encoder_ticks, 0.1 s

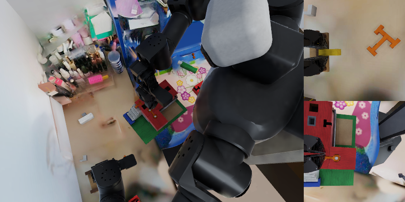R joints -68 -21 92 -113 13 19 84, 248 58 153, -23 8 -97, 29 96 1, 0. L joints -19 83 -64 -116 -42 17 -54, 297 438 29, 15 21 -97, -81 59 1, 14. Camera 111 304 1000, 17 -30 -94, -86 -51 0
1274,1810,3098,761,2192,2260,3006,0,1830,2995,1316,724,1573,2236,1436,14

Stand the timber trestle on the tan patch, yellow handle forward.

1279,1806,3080,782,2160,2241,3001,23,1826,3012,1320,705,1582,2236,1430,0
